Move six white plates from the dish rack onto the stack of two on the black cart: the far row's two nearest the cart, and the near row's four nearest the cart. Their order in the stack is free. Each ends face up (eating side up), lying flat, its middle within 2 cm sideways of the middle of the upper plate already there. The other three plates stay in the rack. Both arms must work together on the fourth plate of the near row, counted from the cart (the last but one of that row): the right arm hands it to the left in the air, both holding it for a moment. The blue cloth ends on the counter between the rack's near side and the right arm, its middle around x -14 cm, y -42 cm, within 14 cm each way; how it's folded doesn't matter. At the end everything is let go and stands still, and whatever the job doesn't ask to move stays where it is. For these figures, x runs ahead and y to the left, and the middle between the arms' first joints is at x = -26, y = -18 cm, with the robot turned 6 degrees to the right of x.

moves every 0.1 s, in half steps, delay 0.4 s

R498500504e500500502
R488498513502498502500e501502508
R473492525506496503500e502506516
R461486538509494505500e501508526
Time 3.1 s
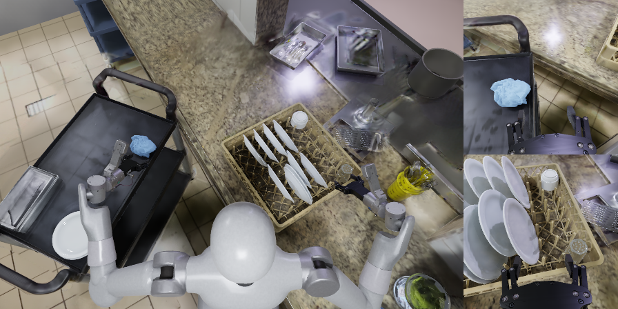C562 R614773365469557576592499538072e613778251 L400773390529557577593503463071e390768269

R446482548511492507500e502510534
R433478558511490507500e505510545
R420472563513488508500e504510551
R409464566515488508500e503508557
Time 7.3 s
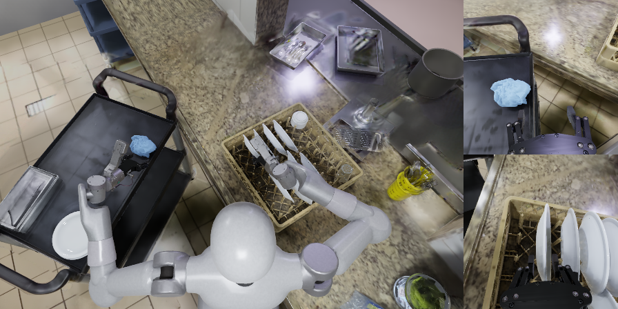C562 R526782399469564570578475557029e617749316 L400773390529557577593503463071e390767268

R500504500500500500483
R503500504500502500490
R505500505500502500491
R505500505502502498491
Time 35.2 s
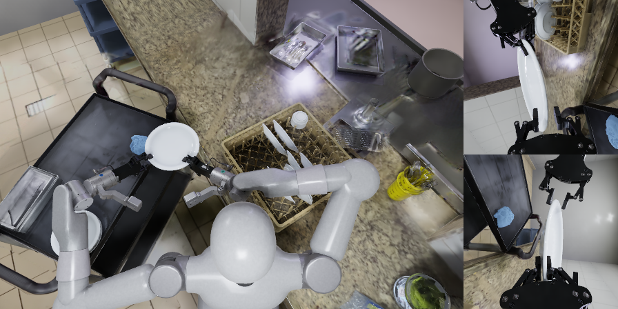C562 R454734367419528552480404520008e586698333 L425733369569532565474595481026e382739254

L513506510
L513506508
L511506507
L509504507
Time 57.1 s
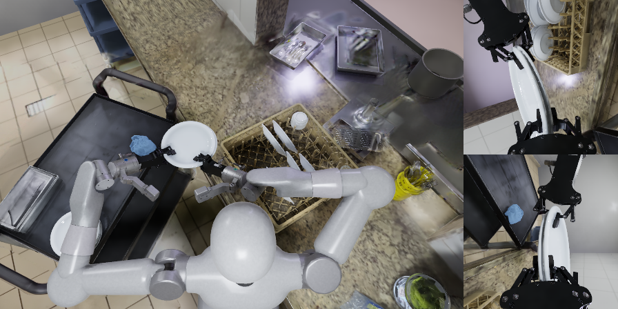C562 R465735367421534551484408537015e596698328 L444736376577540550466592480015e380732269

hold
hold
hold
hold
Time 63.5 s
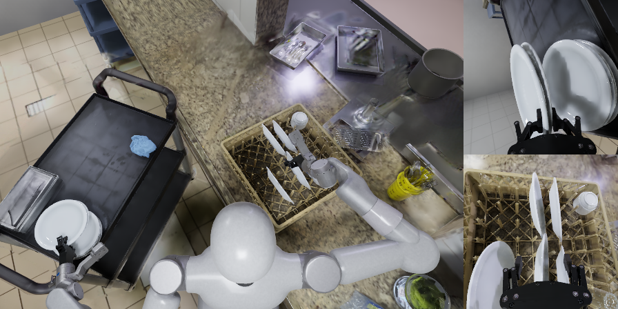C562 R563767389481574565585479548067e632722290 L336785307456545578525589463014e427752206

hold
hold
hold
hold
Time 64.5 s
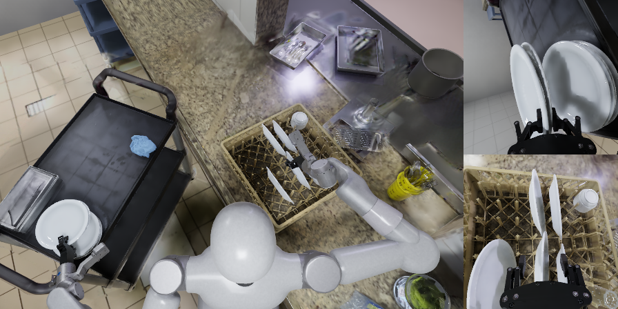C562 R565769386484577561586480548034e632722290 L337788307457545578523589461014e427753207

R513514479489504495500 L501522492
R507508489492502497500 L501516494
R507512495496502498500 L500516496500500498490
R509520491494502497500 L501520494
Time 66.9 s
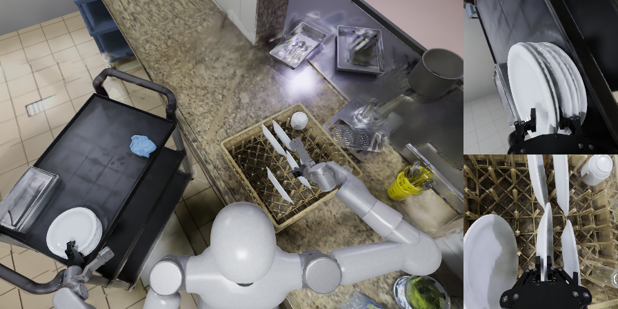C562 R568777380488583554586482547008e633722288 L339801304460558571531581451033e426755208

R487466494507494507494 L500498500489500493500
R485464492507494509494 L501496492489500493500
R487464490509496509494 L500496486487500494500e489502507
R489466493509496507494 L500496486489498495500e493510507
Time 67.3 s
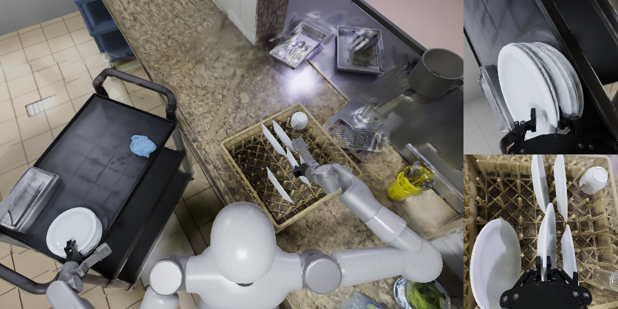C562 R567771379483580558586484548007e634724283 L339801304465568564536573442033e421753209

R487466494507494509494 L502490486
R487464494507494509494 L508488481
R487464494509496509494 L511488475
R487466492509494507494 L511490475e523514493
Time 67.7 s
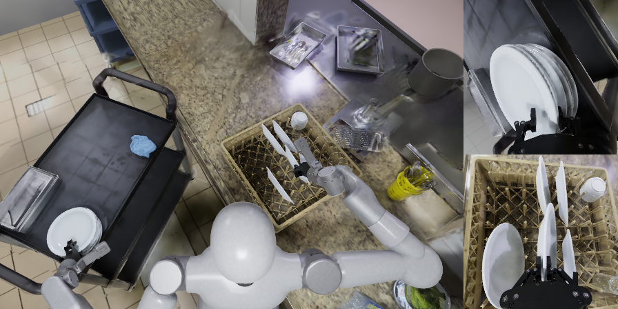C562 R565766377477576561585485550007e634726280 L340801302468576557539566435033e419752210

R491476495505496505494 L506494485e516520500
R491476495505496507494 L500486496500500500507
R487470492507496509494 L498480500498500500507
R487464492509496509494 L498474500498500500505
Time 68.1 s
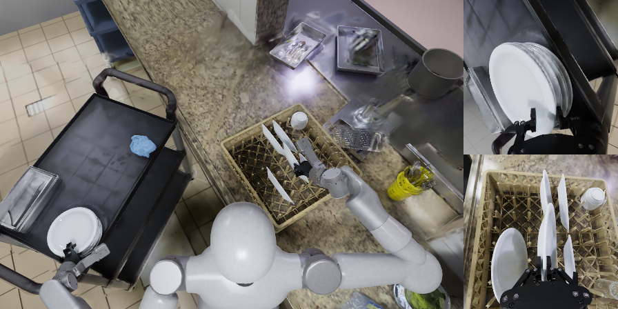C562 R563760376472572563584487553007e635728277 L342799298469576557540565435033e421752209

R487464494507494509494 L498476498
R487464494507494507494 L496476500e496500503
R489464495509494507494 L496476502e494500503
R487464492509494509494 L495472505
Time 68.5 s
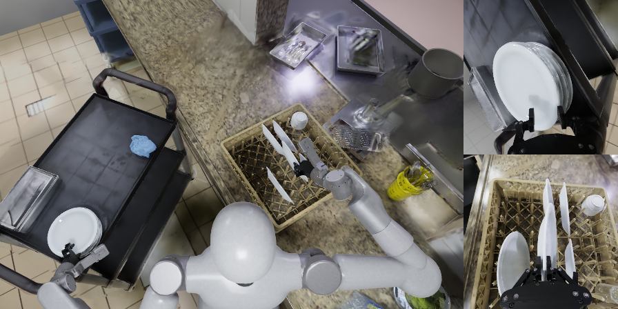C562 R562756375468569565584488554007e635729274 L342794298468575558539566436040e422753209

R485464492509496509494 L498476502
R489474495507496507494 L498488500
R493486495
R496492498 L500504496
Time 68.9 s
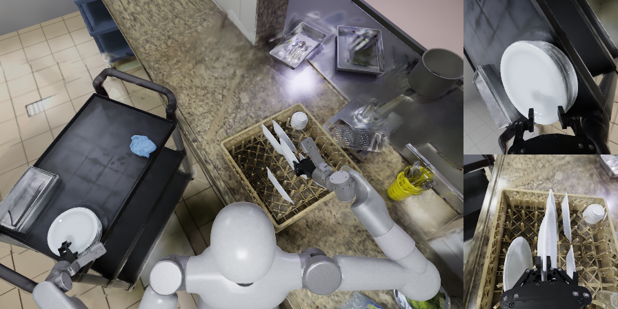C562 R561751374462564567582490556007e635731272 L341789299468576557539566435040e420753210

R494494499 L501504494
R494494499 L501504494
R494494497 L500502496
R496494498
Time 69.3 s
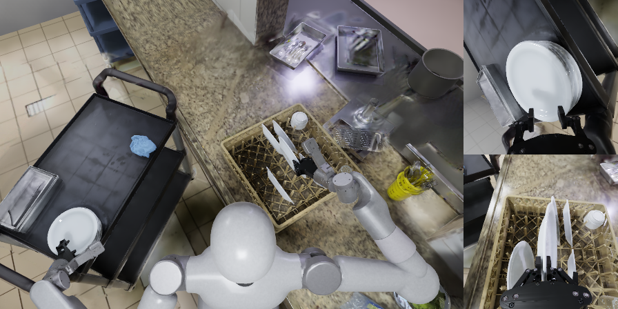C562 R560749374460561568582490557007e635732271 L341787300468575558539566435040e419752210

R496496500
hold
hold
hold
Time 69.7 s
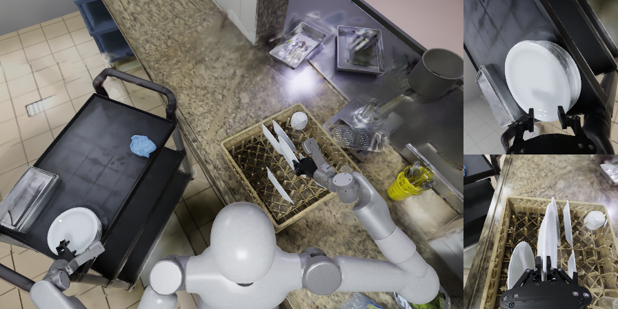C562 R559748374459561568581490557007e635732271 L341787299468576557539565435040e419752210

hold
R500498502e500496504
R499496508502500496495e501494506
R498496516505498495495e501490512
R495492524511496491495e500486516
R490488529513494490495e500484520
R482486532515492490495e499480526
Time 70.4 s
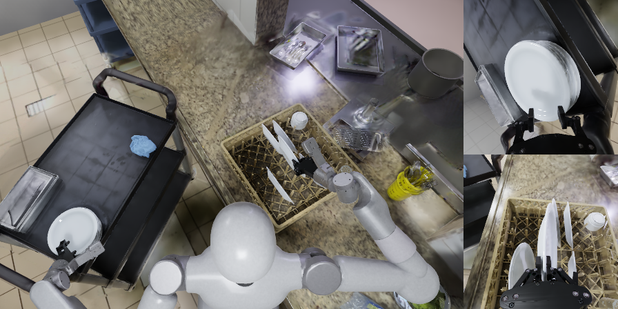C562 R559747374460560569581489557007e635731271 L341787299468576557540565435040e419752210

R475484537518490488495e498480532
R467482540522486485495e497480538
R455480539524480485495e495482544
R441484535524476485495e492484549
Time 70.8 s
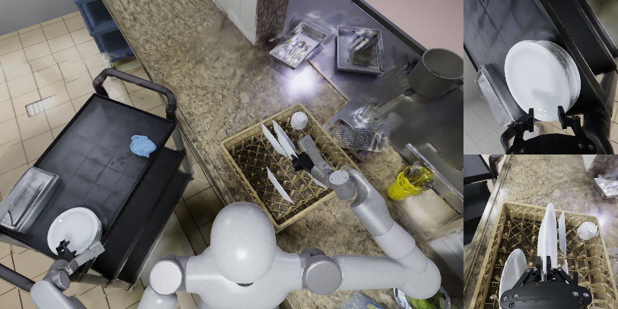C562 R556743381461555574577476559007e635728276 L341787299468576557540565435040e419752210

R432488532524474483495e489488555
R418490526524470483495e487492561
R407492519526466485495e484498563
R400496510526464485495e482506564
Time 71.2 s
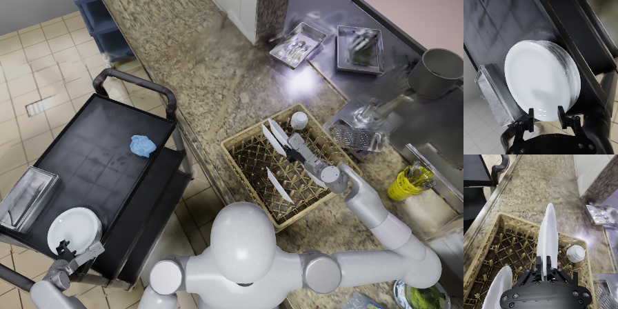C562 R549738388456546577566458562007e634725283 L341787299468576557540565435040e419752210

R393500499526462485495e478514566
R389506489528458485495e476522566
R390512481526458487495e472528563
R394516473526460487495e470536561
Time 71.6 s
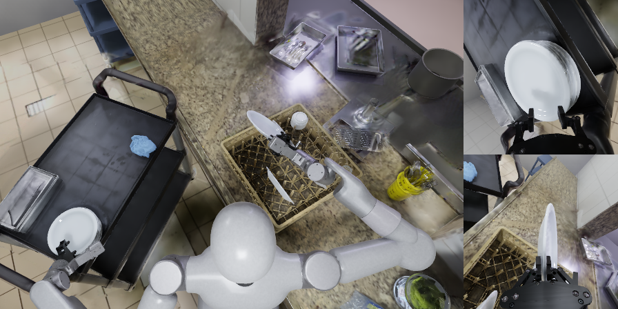C562 R531734393444536574545438564007e631725295 L341787299468576557540565435040e419752210

R397516467526460489495e467542556
R404520462524460489495e465548552
R414524461523464491495e464554546
R422524462523468493495e463558540
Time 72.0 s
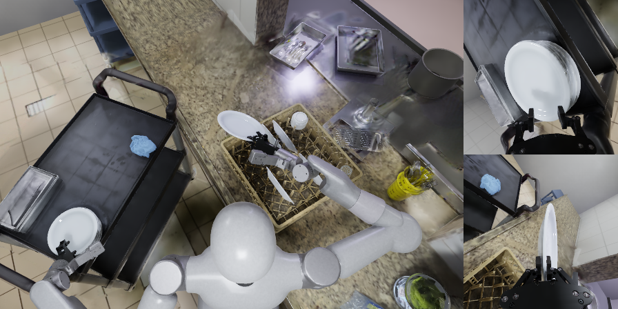C562 R509735389427528562518420558007e626729307 L341787299468576557540565435040e419752210

R430528463521470492495e462558534
R440528467521474492495e462560528
R449528472521478494495e463560520
R456526477519482494495e464558516
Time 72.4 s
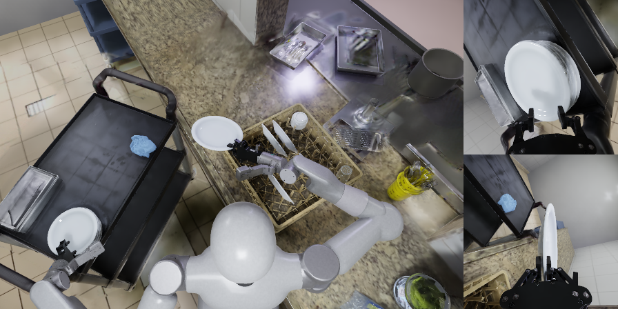C562 R491738381414525545497410543007e619739316 L341787299468576557540565435040e419752210

R464526482515486494495e467554510
R469522486513488495495e469550506
R475522491510492497495e473544503
R480518496510494499495e478538499
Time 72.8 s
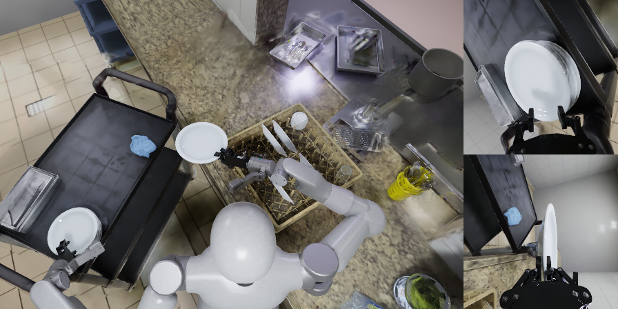C562 R480743375409524534484405525007e612750321 L341787299468576557540565435040e419752210

R486516496508496499495e482530498
R492512499504498498495e486522498
R494506499e490514499
Re496508500
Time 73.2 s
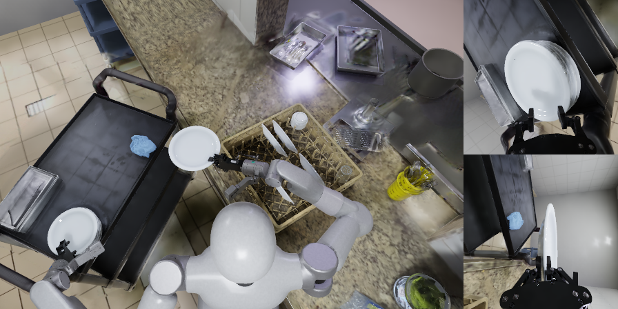C562 R475748373408524530479403514007e607758322 L341787299468576557540565435040e419752210

hold
hold
hold
hold
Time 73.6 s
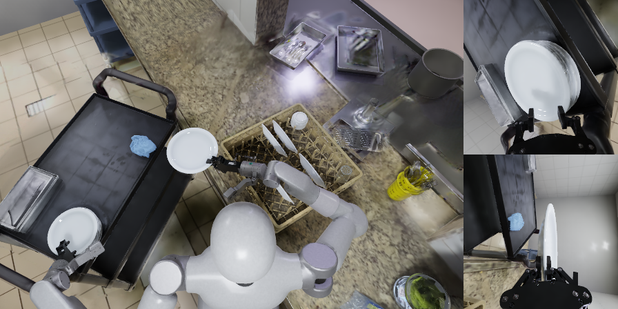C562 R474749373408525529478403512007e604761322 L341787299468576557540565435040e419752210

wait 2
L508504517504504498500e496506503
L531512562511518493500e484520518
L569514625520536488500e463538540
L607504678530554485500e446550560
L642482707538566484500e434554581
L672454710540574485500e426550598
L694424697542582489500e424538614
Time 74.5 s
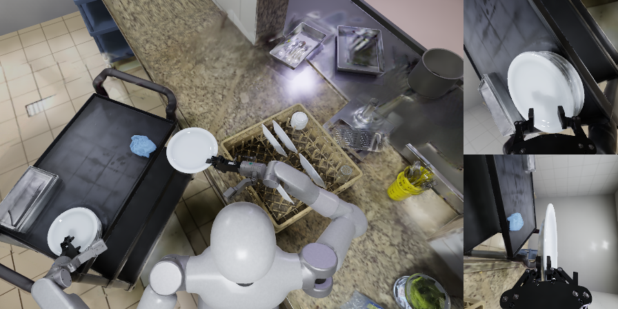C562 R474749373408524530478403512007e604761322 L348789311479573565535568435040e415756215

L702398665543584493500e425520622
L698386625540580499500e431500621
L681386582538574505500e440482612
L657394547534566506500e448468598
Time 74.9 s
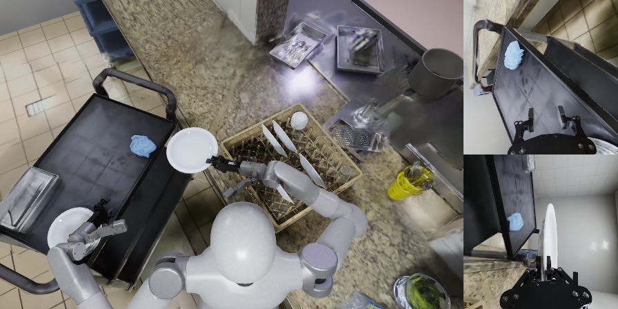C562 R474749373408524530478403512007e604761322 L382782352527552581510582444040e402763232

L626410521527556509500e458458584
L594428505521546511500e468456567
L563446498515532508500e478462548
L534468498507518505500e487476527
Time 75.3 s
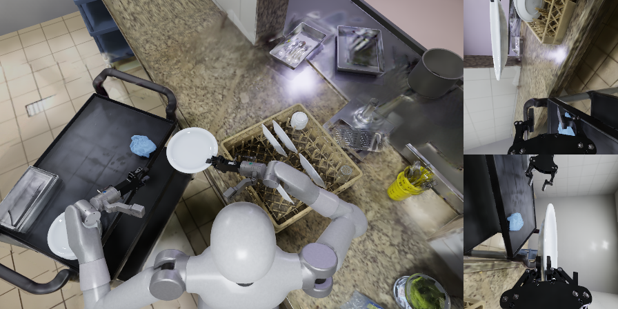C562 R474749373408524530478403512007e604761322 L420760370568532566486594469040e390762253

L514486500504508502500e495490511
L502496500
hold
hold
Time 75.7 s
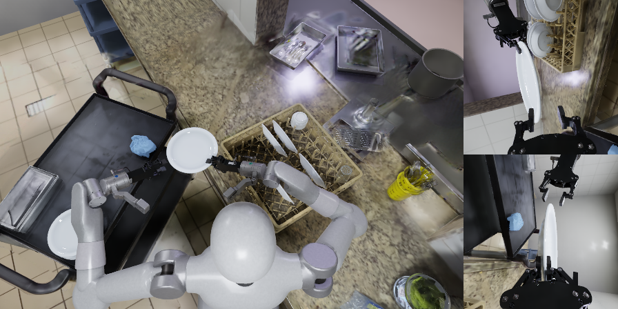C562 R474749373408524530478403512007e604761322 L434749370581529551476596484040e385756263

hold
L512504514500500502485
L523506523500500502485
L528506521500500502490
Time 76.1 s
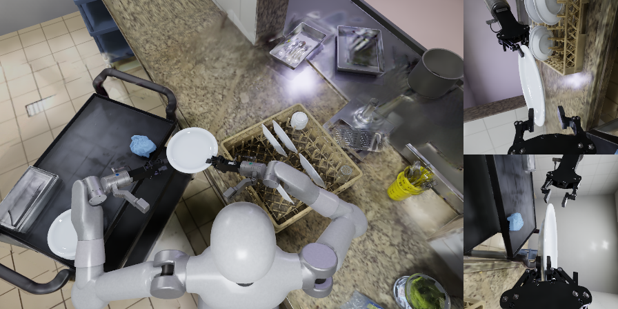C562 R474749373408524530478403512007e604761322 L435748370581529551475596485040e384755265

L517502510
L515502506
L517504508
L517504508
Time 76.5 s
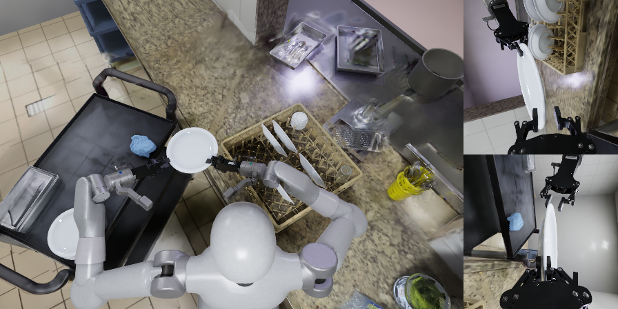C562 R474749373408524530478403512007e604761322 L438750374580530551474595484026e384754266

L515502508
L515502508e503510508
L515504506e503512508
L513502506
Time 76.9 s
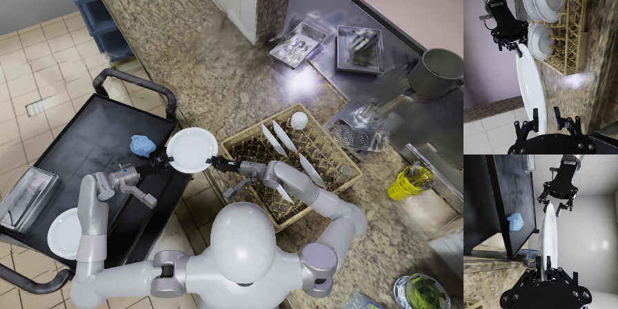C562 R474749373408524530478403512007e604761322 L440750375580530551474595484026e384754268

L510500503
L506500501502500500475
L504500500502500500475
L504498500500500498486
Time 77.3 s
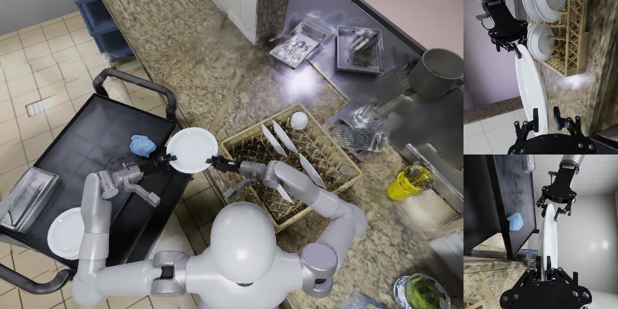C562 R474749373408524530478403512007e604761322 L443751377580530551474595484026e384755269

L502500500500500500495
L502500500500500500495
L502500500500500500495
hold
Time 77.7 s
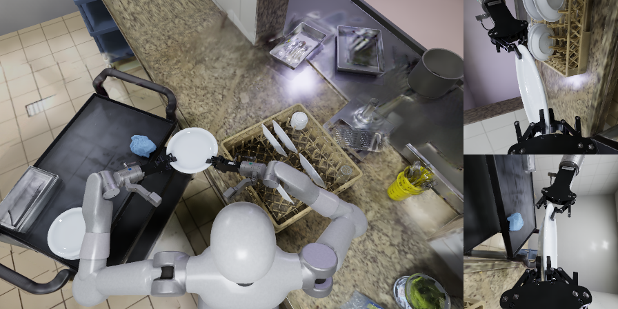C562 R474749373408524530478403512007e604761322 L443751377580530551474595485006e384755270

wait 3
R500500498500500500540
R500500498500500500540
R500502498500498498540
R502508502500500498530 L498494500
R502506504500500498517 L498494500
R502506502498500498508
R502504500
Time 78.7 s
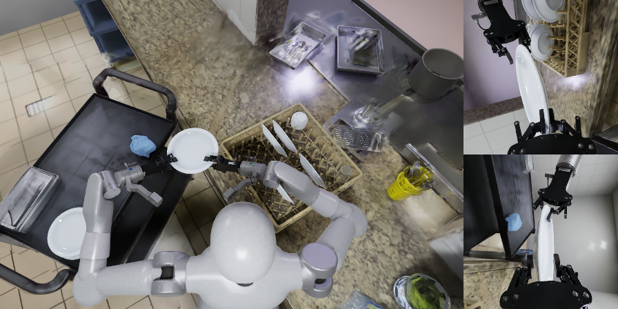C562 R474748372407524529479403511046e604761322 L444752377580531551474595484006e384755270

hold
hold
hold
hold
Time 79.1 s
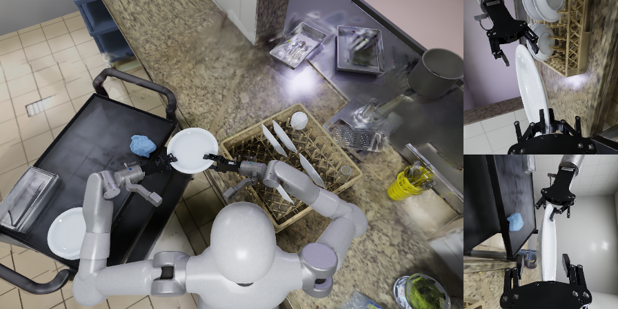C562 R474749373408525529478403512063e604762322 L444752377580530551474595485006e384755270

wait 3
R500500498500500502500e500504498
R501500494495500505500e499512494
R501502488489498509500e498524486
R504502482482498512500e494536479
R507504479476496515500e491548471
R511504475471496521500e491556461
R519504476469498522500e490562450
R527506477465498524500e489564440
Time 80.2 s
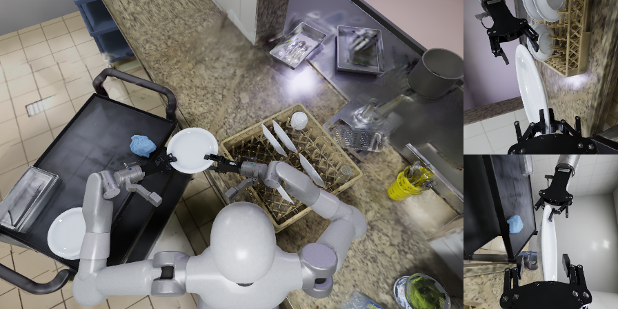C562 R475749371406522527483403518063e604766319 L443751377580530551474595485006e384755270

R537506480462498528500e489566428
R546510483462502530500e488566416
R558514487462504532500e487562404
R570520488460506531500e487556394
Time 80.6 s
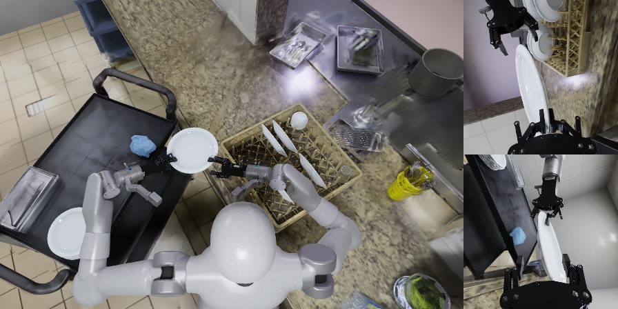C562 R479748367403513521497408538063e602776310 L443751377580530551474595485006e384755270

R581526494460508531500e486548385
R592532493462512532500e487536378
R600540492464516528500e487524372
R604548486465516524500e486512369
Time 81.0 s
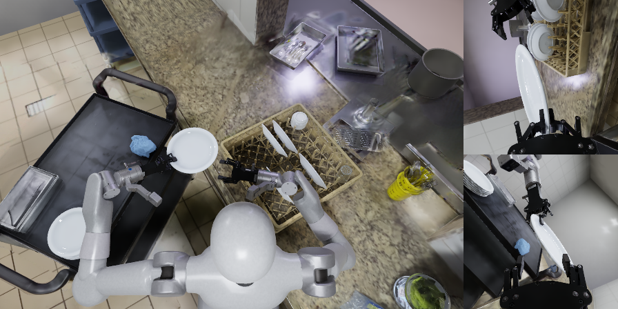C562 R493749364403495522519425563063e600788290 L443751377580530551474595485006e384755270

R609552483467518522500e485500371
R612552477469520520500e485488371
R608554471472520515500e485476377
R605552464474522511500e486466383
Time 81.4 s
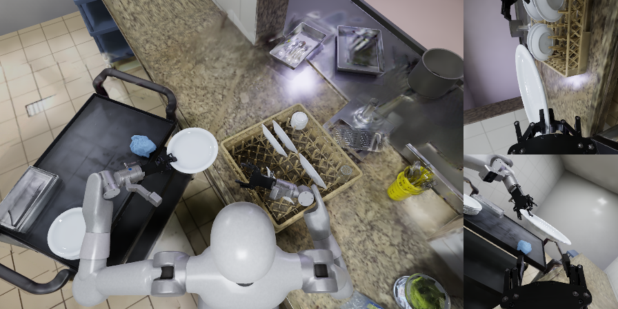C562 R510755362407484532536444575063e598792270 L443751377580530551474595485006e384755270

R599548462477520509500e487458392
R590546458477518505500e487454404
R579538459480518502500e488452416
R570530458484516500500e489452426
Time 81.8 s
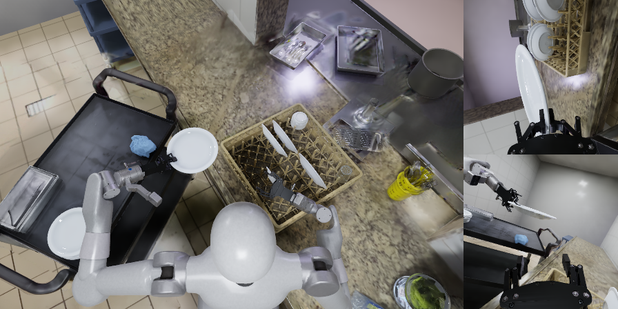C562 R533763357415480548552463577063e595789247 L443751377580530551474595485006e384755270

R559526461486512500500e491456440
R546520469488510499500e493462455
R531514478492508499500e494472467
R518508484e496482481
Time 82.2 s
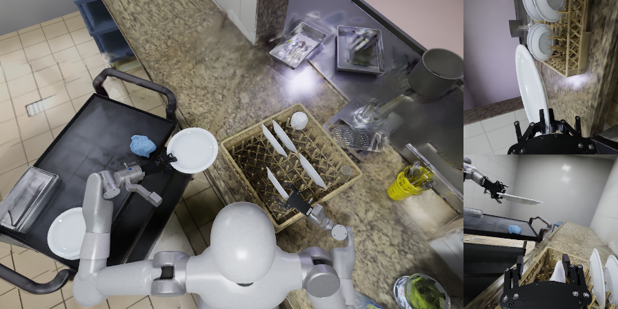C562 R549769349421484560562474574063e593781231 L443751377580530551474595485006e384755270

R509504493e499492492
R504502498
hold
hold
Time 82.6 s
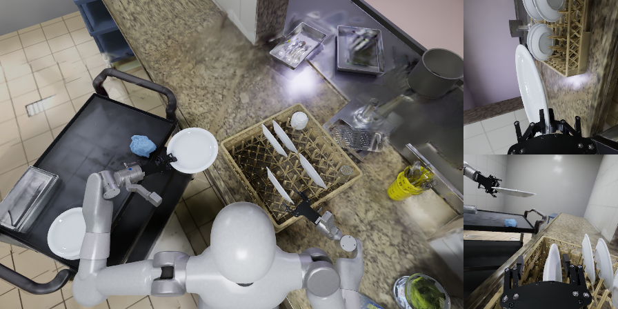C562 R556772344424488564565478573063e592775223 L443751377580530551474595485006e384755270

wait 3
L498502502500498498495e500504498
L489506505499494494495e505514493
L477512509499486488495e514532482
L456520511498476484495e522546466
L437530508496468479495e530554451
